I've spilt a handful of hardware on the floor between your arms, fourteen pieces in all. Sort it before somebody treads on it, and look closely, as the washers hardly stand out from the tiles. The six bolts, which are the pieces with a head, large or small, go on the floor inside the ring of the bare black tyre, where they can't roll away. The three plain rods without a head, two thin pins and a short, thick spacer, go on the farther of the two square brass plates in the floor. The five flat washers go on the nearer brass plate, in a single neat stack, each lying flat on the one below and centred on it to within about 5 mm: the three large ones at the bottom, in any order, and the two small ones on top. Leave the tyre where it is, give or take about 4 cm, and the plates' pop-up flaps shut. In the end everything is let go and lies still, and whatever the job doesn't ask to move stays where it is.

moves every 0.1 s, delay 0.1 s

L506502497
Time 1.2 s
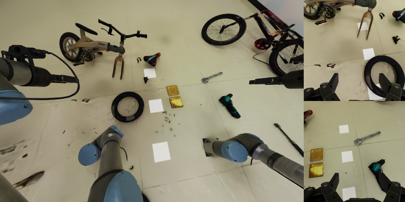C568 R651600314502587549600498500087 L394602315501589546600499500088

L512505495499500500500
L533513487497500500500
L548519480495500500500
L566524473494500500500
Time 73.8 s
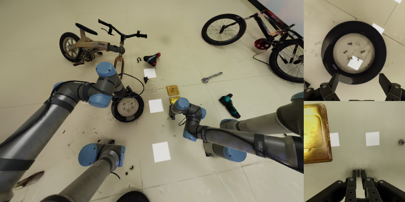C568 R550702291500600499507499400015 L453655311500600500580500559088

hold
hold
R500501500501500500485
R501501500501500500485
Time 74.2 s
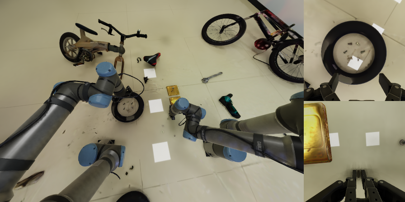C568 R550702291500600500507500400014 L453655311500600500580500559088

R501501500500500500485
hold
hold
hold
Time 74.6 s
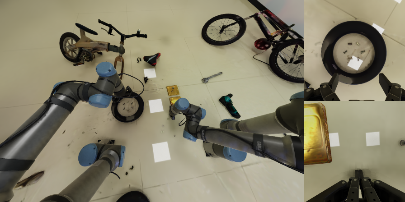C568 R550702291500600500507500400003 L453655311500600500580500559088

hold
R500494500
R500488500
R501476505
R502468509
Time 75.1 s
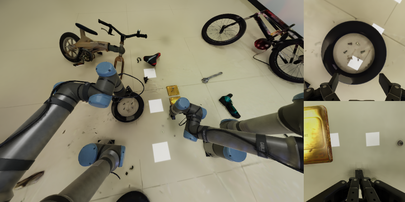C568 R550699291501600500507500400003 L453655311500600500580500559088

R507473529500497500497
R512483545500495500497
R518495566500493500497
R521498573500493500497
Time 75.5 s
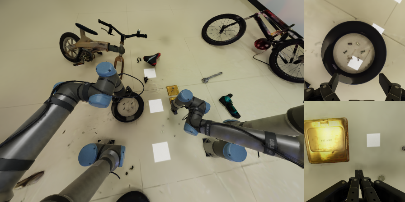C568 R554692303501600500511500401003 L453655311500600500580500559088

R523500579500492500497
R523500578500492500497
R522500577500492500497
R522501577500492500497
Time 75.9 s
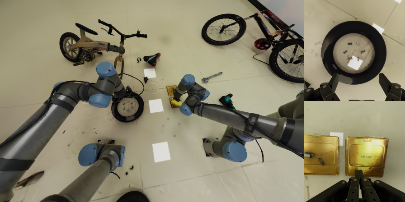C568 R563691331501600500521500402003 L453655311500600500580500559088

R518503564500494500497
R515505550500495500497
R508514527
R505522515
